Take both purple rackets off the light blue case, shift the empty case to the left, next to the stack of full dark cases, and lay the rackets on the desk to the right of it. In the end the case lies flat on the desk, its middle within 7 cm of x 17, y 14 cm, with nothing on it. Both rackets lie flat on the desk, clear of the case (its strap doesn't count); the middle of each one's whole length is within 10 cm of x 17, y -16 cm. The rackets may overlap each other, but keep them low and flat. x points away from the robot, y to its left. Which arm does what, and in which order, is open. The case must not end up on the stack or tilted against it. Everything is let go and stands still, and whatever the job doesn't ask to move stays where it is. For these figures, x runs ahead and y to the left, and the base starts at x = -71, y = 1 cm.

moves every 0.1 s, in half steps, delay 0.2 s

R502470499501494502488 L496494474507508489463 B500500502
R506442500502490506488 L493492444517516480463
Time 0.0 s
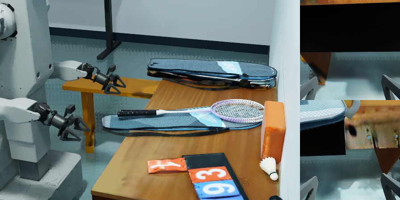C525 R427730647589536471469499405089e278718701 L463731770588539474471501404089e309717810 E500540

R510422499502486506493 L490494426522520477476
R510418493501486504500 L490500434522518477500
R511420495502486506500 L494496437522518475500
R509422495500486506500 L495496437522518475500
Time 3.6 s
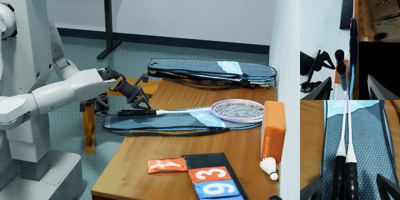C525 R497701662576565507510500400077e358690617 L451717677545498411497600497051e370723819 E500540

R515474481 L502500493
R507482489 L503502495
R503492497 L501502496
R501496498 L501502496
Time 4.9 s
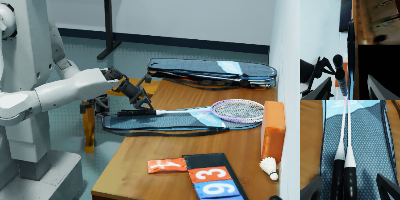C525 R500704661574567507509500400077e362684614 L451718673543500410499600500051e373723816 E500540

R508524512e513468481 L515496468
R511516495500500500500 L515504468
R515494481 L511496480
R506504494 L507494483
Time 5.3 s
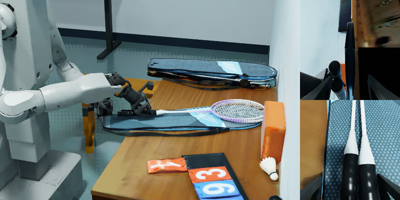C525 R501713666571570508511500401077e365682614 L455718667543500410499600500051e376724810 E500540

R503510503e509478489 L508498485
R503512503e511474486 L510500484
R505506496499500502500 L506498484
R505506494 L506498484
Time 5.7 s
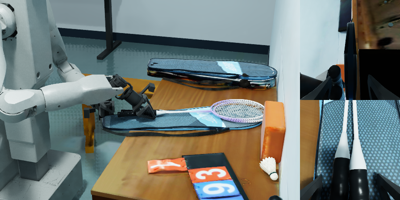C525 R502714664572569507510500400077e365681614 L457717664543500410499600499051e378724806 E500540

R500514500 L506500486
R500516506 L507498488
R500512506e505488494 L504496493
R498512507e505488494 L501498498
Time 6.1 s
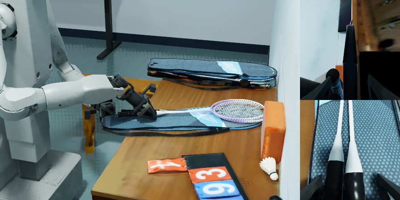C525 R503714663572569506509499400077e367678612 L458718660543500410499600499051e379724803 E500540

R497508503
R494512502
R494512502
R494510502
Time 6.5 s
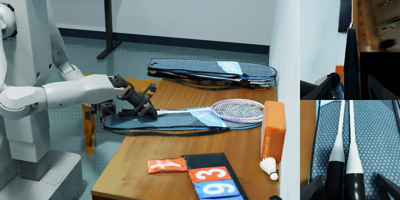C525 R504714664573568506509499400077e367677612 L459717660543499410499600499051e379724802 E500540

R494510502
R496510501
R496508501
R496508501
R496506501
R496506501501500502460 L500500500502500499460
R496506501501500502460 L500500500502500499460
R498506499499500502460 L500498500500500500463
R497508497499500502460 L502498499500500500484
R498504499498500501460 L502496499498500501491
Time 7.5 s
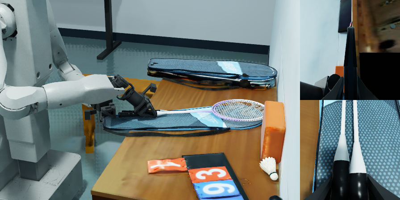C525 R504714664573568507510500400046e367677612 L458718660543500410500600500014e379724802 E500540

R499504498498500501460 L502496499498500501491
R499504498498500501460 L502496499498500501491
R499480498499500498490
R499456498500500494490
R490438501502500493490 L500488500
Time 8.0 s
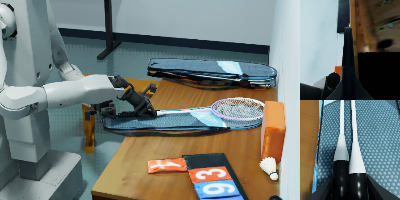C525 R504714664572569507510500401045e367677611 L458718660543501410500600501010e379724802 E500540

R487428504502500491490 L500482500
R495430504501500489490 L498484501
R497436505501500489490e496472480 L498486501
R497440503501502489490e496470480 L500490500
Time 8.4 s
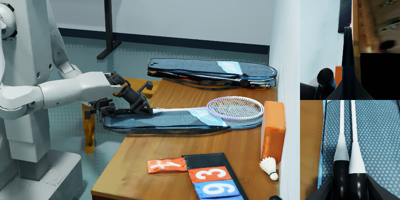C525 R499711665571570508511500401045e365675609 L458716659543500410499600499010e380724802 E500540

R500434500500502487490 L502490499
R506436498500502487490 L502490499
R507444502503502489490 L502490501
R507448502503502489490 L502490501
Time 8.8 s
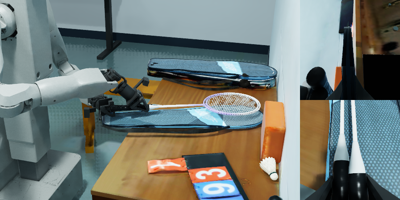C525 R495707666571570508511500401044e363672607 L457715659542500409498600499010e380724802 E500540

R507450502501502489490e502476487 L502492501
R506452500501502489490e502472487 L502490499
R508446500500502487490 L502490499
R514448498500502487490 L502492499
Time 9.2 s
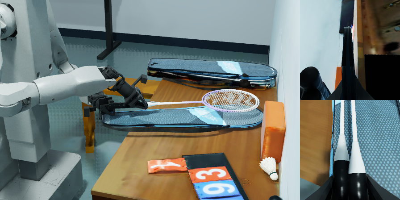C525 R493705667571570508511500401044e362671605 L458714659542499409498600499010e380724802 E500540

R516456499501502489490 L502496501
R516460499502502491490 L502496501
R515462500502502491490 L501496502
R516462499501502489490
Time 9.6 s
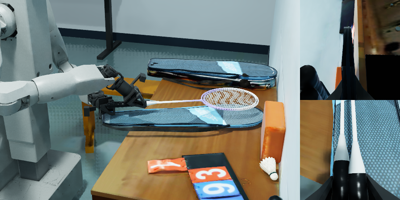C525 R492703666572569508511500401044e362669604 L458713659542499409498600499010e380724802 E500540

R516460499501502489490
R513468500502502491490
R506482500
R502494501
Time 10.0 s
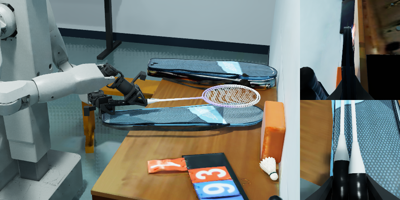C525 R494700666574567508510500401044e362669604 L457713659542500409499600499010e380724802 E500540

hold
hold
R492504473 L507500529500502500491
R484508446500504500490 L515500558500506500491
R481512431 L520504573
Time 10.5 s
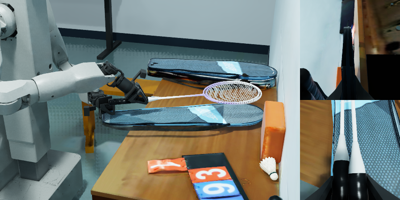C525 R494698666575566508510500400044e362668603 L458712659542500409499600499010e380723803 E500540

R480514420498508499490 L523508577502504499491
R481510424499506498490 L511508572500508500491
R480508433500506500490 L508504567500508500491
R480514433498506501490 L510502568500506500491
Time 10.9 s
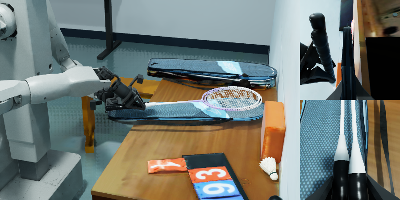C525 R491700654576565505507500400044e355666599 L463712673539501408500600501010e382721813 E500540

R482518434500506500490 L516500574498506501491
R483520438500506500490 L516502573498506501491
R487534450499504502490 L516504573500506500491
R491546463499502504490 L514504573498506501491
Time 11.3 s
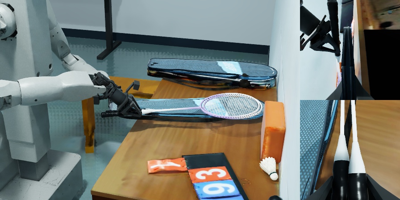C525 R487703643576565503504500400044e348663596 L465712685535501406499600501010e383718825 E500540

R491550478 L513502569498506499491
R492554488502500506490 L515504571500506500491
R498556492 L513502571500506500491
R500554494502502506490e502526512 L515498571498506501491
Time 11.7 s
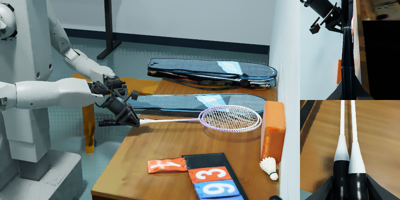C525 R485711636574567501503499400044e345664595 L469712699531501405500600501010e384714836 E500540

R498536499e501522510 L515500562
R495518506 L511504551496504499491
R495512506 L509508543
R495512506 L506508527
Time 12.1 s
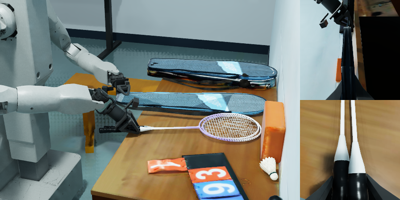C525 R486717634574568501502500400044e345667597 L471713711527501404500600501010e384709845 E500540

R495510506 L504512522
R495510506 L501514518
R497508505 L504514520
R497506503 L506512519
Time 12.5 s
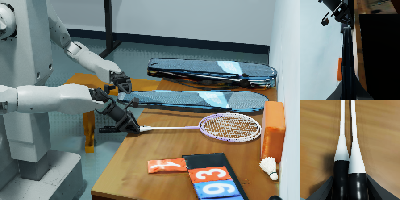C525 R486717634573568501502499400044e345667597 L472714716526500403501600501010e384707848 E500540

R498504501 L505510517
L505508515
L505510515
L502506512
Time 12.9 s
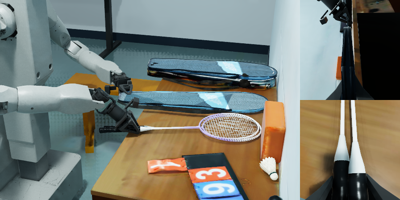C525 R486717634573568501502499400044e345667597 L473716719526500403500600500010e383707849 E500540

L500504508
L502504506
L501502504
hold
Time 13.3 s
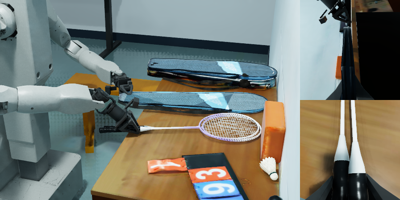C525 R486717634573568501502499400044e345667597 L473717720526501403500600501010e383706850 E500540

hold
hold
R499500502500500500527 L501500502500500500540
R499500502500500500527 L500500500500500500540
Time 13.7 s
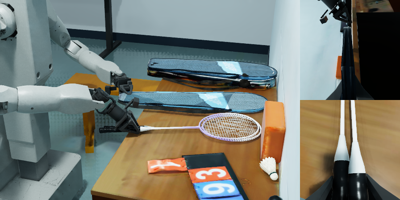C525 R486717634573568501502499400044e345667597 L473717720526500403500600500010e383706850 E500540

R500502500500500500525 L500502500502500501532
R499502498500500500507 L500502500502500501512
hold
hold
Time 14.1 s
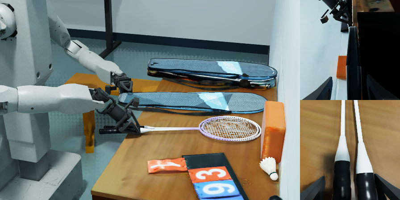C525 R486717635573568501502500400068e345667597 L473717720526499403500600499048e383706850 E500540

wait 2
R485474498 L480500523
R468448497 L461500545
R472452496 L463506543
R476450484 L462510541
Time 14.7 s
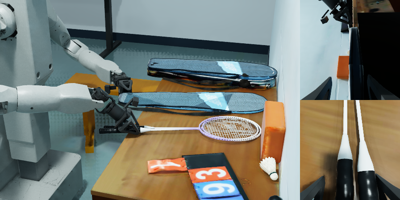C525 R484716637573568503503501400069e344666596 L471716722526500403501600500050e382705852 E500540

R475452487 L464502540
R472448498 L464494538
R485462492 L479504527
R489470491 L481502520
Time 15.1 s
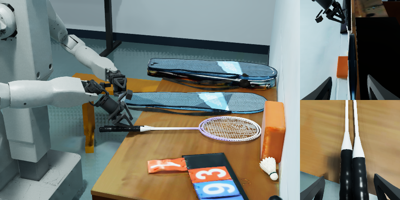C525 R478708636573569503503501400069e339662593 L464717730525501403500600501050e376700860 E500540

R488474493 L482496518
R488472495 L481494518
R492474494 L482502518
R494476494 L486500517
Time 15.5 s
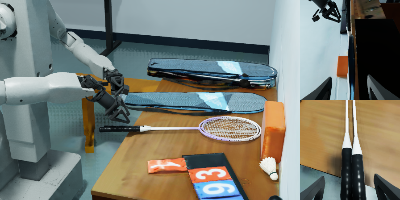C525 R476703636573569503503501400069e337659592 L461717735525501403500600501050e374697865 E500540

R492478494 L487496512
R492480494 L489498512
R494478494 L489498512
R496480493 L490498509
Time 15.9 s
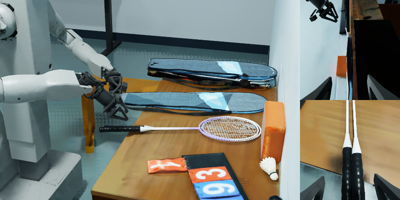C525 R474700636573569503503501400069e335658591 L459718738525501403500600501050e372695868 E500540

R498486494 L493496504
R500490494 L496496501
R501492496 L500494500
R501492496 L500496500
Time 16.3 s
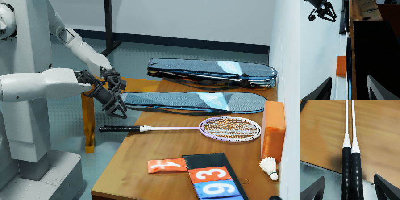C525 R473698636573568503503500400069e334657590 L457718739525502403499600502050e371693869 E500540

R501494496
R499496498
hold
hold
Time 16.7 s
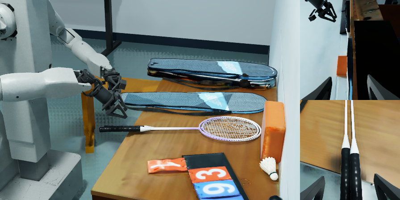C525 R473697635573568502503500400069e334657590 L457717739525501403500600501050e371693869 E500540

hold
hold
hold
hold
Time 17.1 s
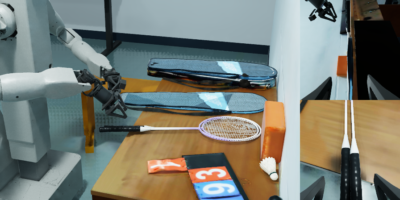C525 R473697635573568502503500400069e334657590 L457717739525501403500600501050e371693869 E500540

hold
hold
hold
hold
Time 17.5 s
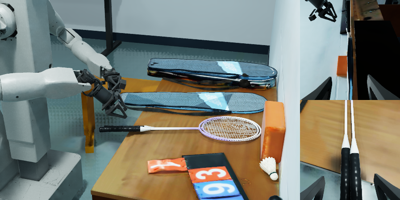C525 R473697635573568502503500400069e334657590 L457717739525501403500600501050e371693869 E500540

hold
hold
hold
hold
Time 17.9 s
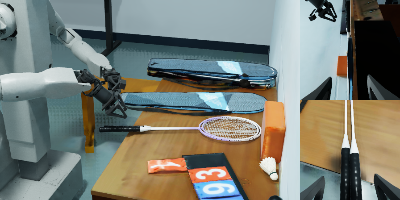C525 R473697635573568502503500400069e334657590 L457717739525501403500600501050e371693869 E500540

done
